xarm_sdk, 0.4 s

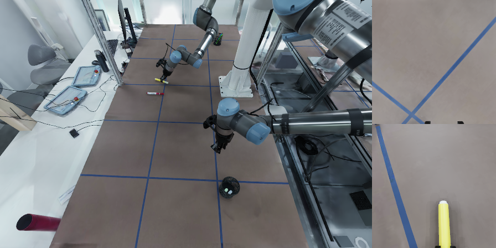R 624 -46 24, 46 -19 -87, -40 -92 0, 13. L 213 687 187, -8 6 -99, -76 -65 2, 34. Camera 380 1054 923, 2 -58 -82, -100 -3 0
right.set_servo_cartesian([624.2, -45.6, 24.4, -179.7, -29.8, -23.6])
right.set_gripper_position(130)
left.set_servo_cartesian([213.5, 686.9, 186.9, 178.8, 5.8, -49.3])
left.set_gripper_position(330)

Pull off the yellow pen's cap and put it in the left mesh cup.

right.set_servo_cartesian([593.7, -37.8, 99.5, -177.9, -24.4, -29.0])
right.set_gripper_position(0)
left.set_servo_cartesian([233.7, 595.2, 245.7, 178.3, -2.1, -50.7])
left.set_gripper_position(332)
